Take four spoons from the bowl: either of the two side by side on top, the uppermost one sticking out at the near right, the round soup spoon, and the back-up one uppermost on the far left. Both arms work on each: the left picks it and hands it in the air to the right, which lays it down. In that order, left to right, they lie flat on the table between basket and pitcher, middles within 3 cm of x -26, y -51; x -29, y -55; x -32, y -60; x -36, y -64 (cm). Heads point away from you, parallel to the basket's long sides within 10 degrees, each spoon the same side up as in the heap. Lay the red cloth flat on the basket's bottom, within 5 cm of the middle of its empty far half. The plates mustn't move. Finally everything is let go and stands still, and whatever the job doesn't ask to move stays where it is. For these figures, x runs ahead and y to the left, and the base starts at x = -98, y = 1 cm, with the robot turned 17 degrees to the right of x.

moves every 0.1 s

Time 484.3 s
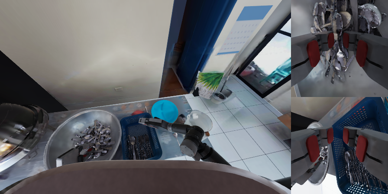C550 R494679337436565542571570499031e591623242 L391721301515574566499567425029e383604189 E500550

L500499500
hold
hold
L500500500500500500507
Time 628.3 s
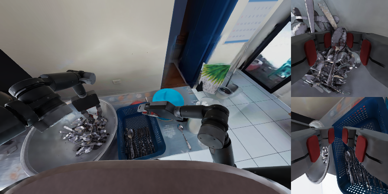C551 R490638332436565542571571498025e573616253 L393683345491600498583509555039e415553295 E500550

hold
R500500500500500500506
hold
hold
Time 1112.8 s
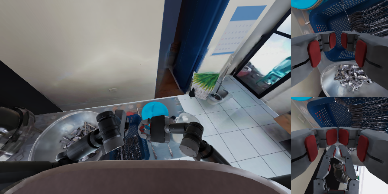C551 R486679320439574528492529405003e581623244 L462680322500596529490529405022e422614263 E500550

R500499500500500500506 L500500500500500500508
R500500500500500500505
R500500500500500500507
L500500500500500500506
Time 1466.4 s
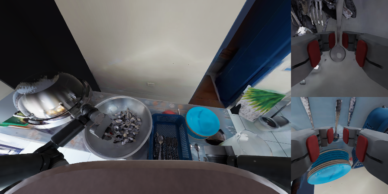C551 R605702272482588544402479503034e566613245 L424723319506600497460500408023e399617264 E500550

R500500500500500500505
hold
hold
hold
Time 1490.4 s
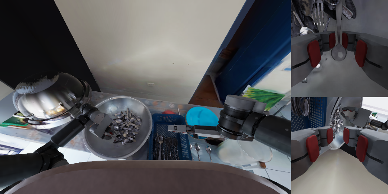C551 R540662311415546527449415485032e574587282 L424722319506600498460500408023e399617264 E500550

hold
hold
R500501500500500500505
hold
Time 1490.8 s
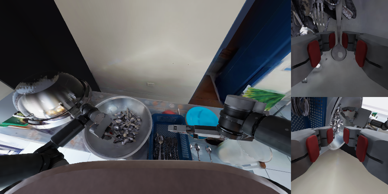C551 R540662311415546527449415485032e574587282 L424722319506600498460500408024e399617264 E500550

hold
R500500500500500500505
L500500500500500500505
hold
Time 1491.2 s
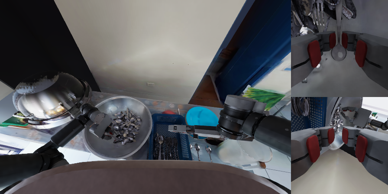C551 R540662311415546527449415485026e574587282 L424722319506600498460500408023e399617264 E500550

hold
hold
hold
hold
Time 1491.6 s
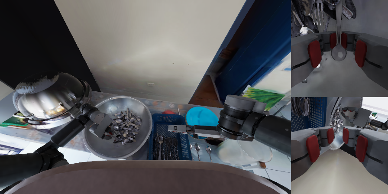C551 R540662311415546527449415485031e574587282 L424722319506600498460500408019e399617264 E500550

R500500500500500500505
L500500501500500500505
L501501501
R500500500500500500505 L500501500
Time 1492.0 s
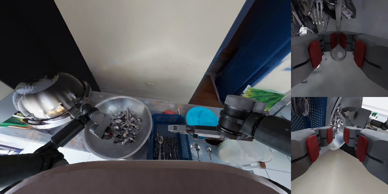C551 R540662311415546527449415485031e574587282 L424722319506600497460500408020e399617264 E500550

L500500500500500500505
hold
R500501500500500500505
hold
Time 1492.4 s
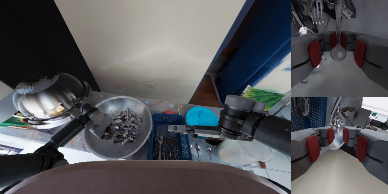C551 R540662311415546527449415485029e574587282 L424722319506600497460500408019e399617264 E500550

L500500500500500500505
R500500500500500500506
hold
hold
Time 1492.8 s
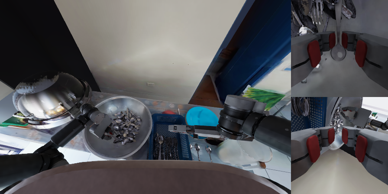C551 R540662311415546527449415485025e574587282 L424722319506600497460500408023e399617264 E500550

R501500500500500500507
hold
hold
R502503501500501500505e500502499
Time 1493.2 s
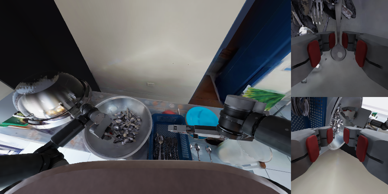C551 R540662311415546527449415485033e574588282 L424722318506600497460500408023e399617264 E500550

R511509503499503498500e501508496
R521516505498505495500e501514492
R528520507497506494500e501520488
R532521508497506494500e503526484
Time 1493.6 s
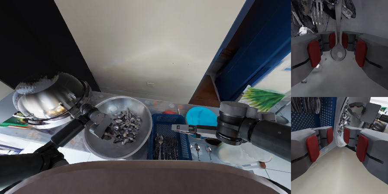C551 R550669314421552532443418492031e575594278 L424722318506600497460500408021e399617264 E500550

R531519507499506494500e503528480
R525514507500504494500e502528477
R516508506501502496506e502529473
R504501504e503527471
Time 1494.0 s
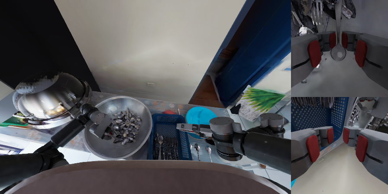C551 R559673318427557537437422495027e576606268 L424722319506600497460500408020e399617264 E500550

R490494499501497501500e502524471
R478488494502494504507e503522471 L500501500500500500505
R471485489502493506500e502519472
R468483485501493506500e501515475
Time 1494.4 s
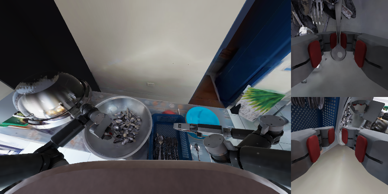C551 R549667316421551533443419489029e577614257 L424722319506600497460500408020e399617264 E500550

R469484484500494506506e499511479
R475488485500495505500e500508484
R485493490500496503500e500504491
R494498496e501502497
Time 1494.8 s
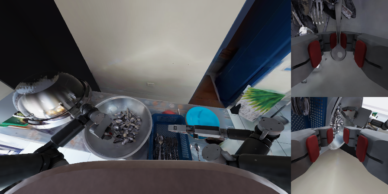C551 R540662311415546527449415485032e577617251 L424722319506600497460500408021e399617264 E500550

hold
hold
hold
hold
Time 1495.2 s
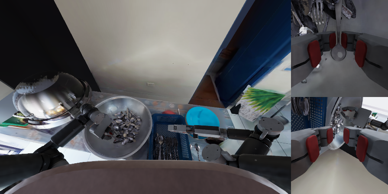C551 R540663311415546527449415484033e577617251 L424722319506600497460500408021e399617264 E500550

hold
hold
R500500500500500500505
L500500500500501500505
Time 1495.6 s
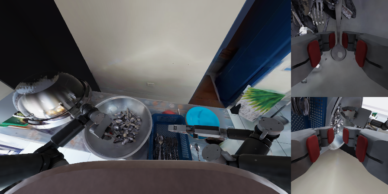C551 R540663311415546527449415484027e577617251 L424722319506600497460500408023e399617264 E500550

hold
R500500500500500500506
hold
hold
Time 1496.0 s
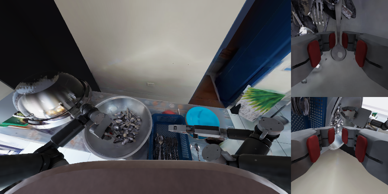C551 R540663311415546527449415484028e577617251 L424722319506600497460500408022e399617264 E500550

R501500500500500500507
hold
L500500500500500500505
R500500499499500500506
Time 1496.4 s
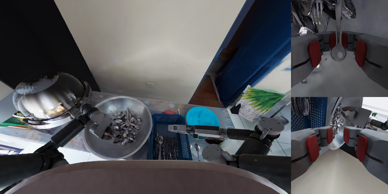C551 R540663311415546527449415485032e577617251 L424722319506600497460500408020e399617264 E500550

hold
hold
R500500500500500500505
hold
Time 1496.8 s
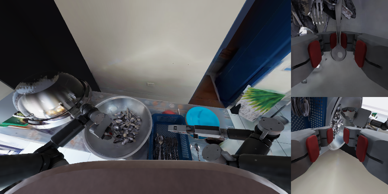C551 R540663311415546527449415485029e577617251 L424722319506600497460500408020e399617264 E500550

hold
hold
hold
hold
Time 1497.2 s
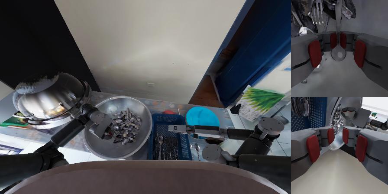C551 R540663311415546527449415485028e577617251 L424722319506600497460500408020e399617264 E500550

hold
R501502501500500499505e500501499
R504505503499501497500e501502498
R508509506499501495500e504503498
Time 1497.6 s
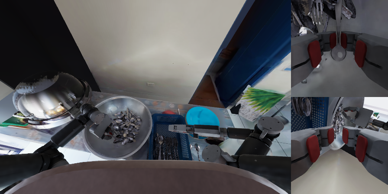C551 R541663312416548527448416486027e578618251 L424722319506600497460500408020e399617264 E500550

R511513508498501493506e508505497
R513515511497501491500e511506496
R513515514498501490500e513507496
R512513515499501490506e513507495
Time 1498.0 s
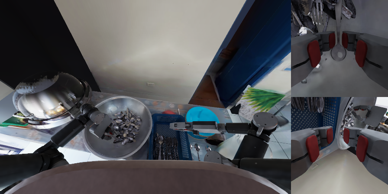C551 R547670318425560527436424490033e583620249 L424722319506600497460500408023e399617264 E500550

R509512516499501490500e514507494
R504509518500502490500e514507493
R498505517502501491505e514507492
R491501515503500493500e514507493
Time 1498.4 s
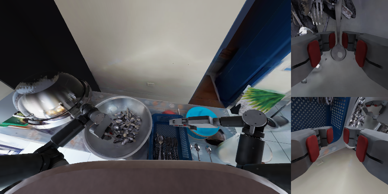C551 R547672326434569530426433491029e588623246 L424722319506600497460500408022e399617264 E500550

R483497512503500495500e514506493
R474493508503499497500e513506493
R467491503503498499500e512505493 L500500499500500500505
R462488498504498501500e510505492
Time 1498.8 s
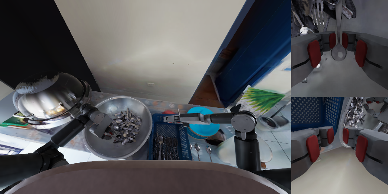C551 R535669330436570533424436487027e594625244 L424722319506600498460500408021e399617264 E500550

R459486492503497502500e508504491
R458486486502497504506e508503493
R459485484502497505500e507503492
R463487481500496505500e505502494
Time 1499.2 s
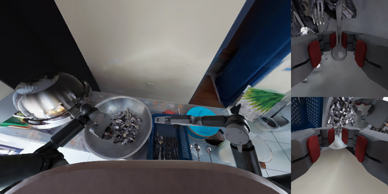C551 R520663325432565533428433483024e597627240 L424722319506600498460500408021e399617264 E500550

R469488483500497504507e503502496
R478491487500498503500e503502496 L500500500500500500505
R488495491e502501497 L500500501
R496499497500500501506e501501498 L500501501
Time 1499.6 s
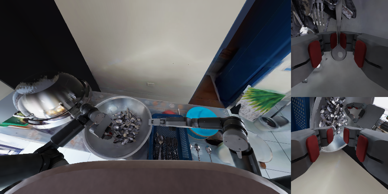C551 R510659320428562530432430480033e598627240 L424722319506600498460500408018e399617264 E500550

hold
hold
hold
hold
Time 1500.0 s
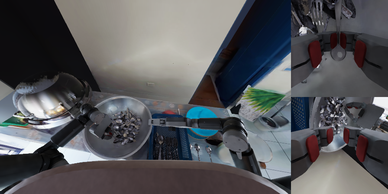C551 R510659320427562530432429481033e598627239 L424722319506600497460500408018e399617264 E500550

L500500500500500500505
hold
hold
hold
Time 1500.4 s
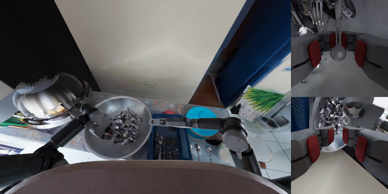C551 R510659320427562530432429481027e598627239 L424722319506600498460500408021e399617264 E500550

hold
R501500500500500500505
hold
L501500500500500500505
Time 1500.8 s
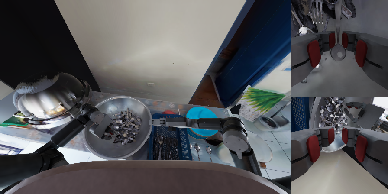C551 R510659320427562530432429481025e598627239 L424722319506600497460500408024e399617264 E500550

R500500500500500500506
hold
hold
R500500500500500500506
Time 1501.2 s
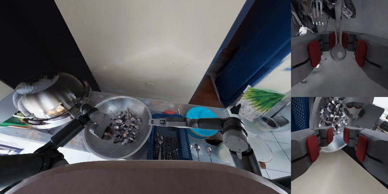C551 R510659320427562530432429481032e598627239 L424722319506600497460500408022e399617264 E500550

hold
hold
R500500500500500500505 L500500500500500500505
hold
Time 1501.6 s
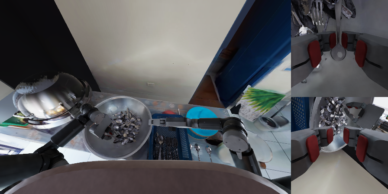C551 R510659320427562530432429481030e598627239 L424722319506600498460500408020e399617264 E500550

hold
hold
R500500500500500500506
R501500499
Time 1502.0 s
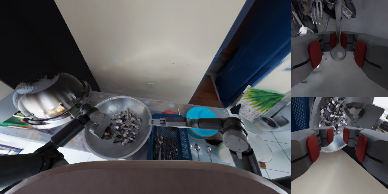C551 R510659320427562530432429481028e598627239 L424722319506600498460500408019e399617264 E500550

R500500499
R500500500500500500506 L500501500500500500505
hold
hold
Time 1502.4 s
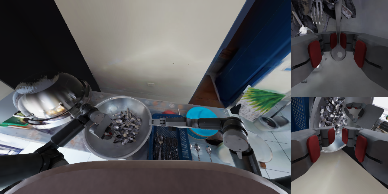C551 R510659320427562530432429481028e597627239 L424722319506600498460500408021e399617264 E500550

R500501500500500500505
hold
hold
hold
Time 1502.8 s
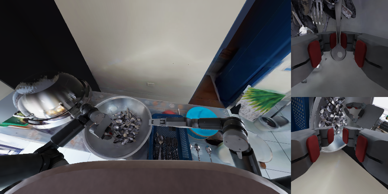C551 R510659320427562530432429480030e598627239 L424722319506600498460500408022e399617264 E500550

R501500500500500500505
hold
hold
R500500500500500500506 L500500501500500500505
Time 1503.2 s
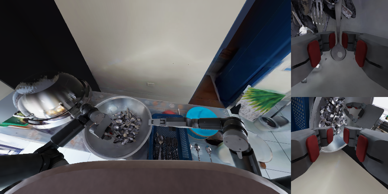C551 R510659320427562530432429480032e598627239 L424722319506600498460500408023e399617264 E500550

hold
hold
R500500500500500500506
hold
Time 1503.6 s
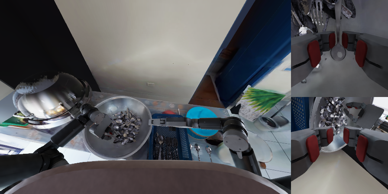C551 R510659320427562530432429480029e598627239 L424722319506600497460500408022e399617264 E500550

hold
hold
R500500500500500500505
hold
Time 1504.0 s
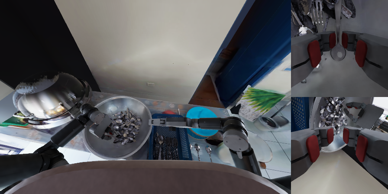C551 R510659320427562530432429480030e598627239 L424722318506600497460500408023e399617264 E500550

hold
R500501500500500500506
hold
hold
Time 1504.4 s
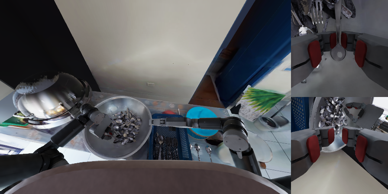C551 R510659320427562530432429480025e598627239 L424722318506600497460500408020e399617264 E500550

R500500500500500500505
L500500500500500500505
hold
hold
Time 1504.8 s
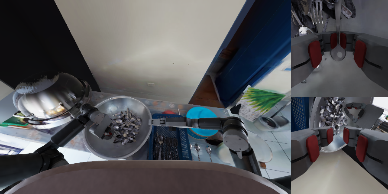C551 R510659320427562530432429480032e598627239 L424722318506600497460500408019e399617264 E500550

hold
hold
hold
R501500500500500500505
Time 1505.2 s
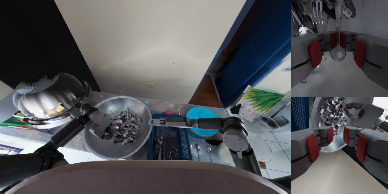C551 R510659320427562530432429480031e598627239 L424722318506600497460500408020e399617264 E500550

L500500500500500500506
hold
R500500500500500500507
hold
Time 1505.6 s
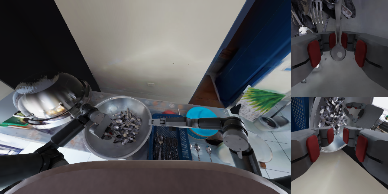C551 R510659320427562530432429480028e598627239 L424722318506600497460500408023e399617264 E500550

hold
R500501500500501500505
hold
hold
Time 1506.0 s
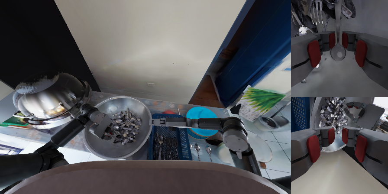C551 R510659320427562530432430481028e597627239 L424722318506600497460500408022e399617264 E500550

hold
hold
L501500500500500500505
hold
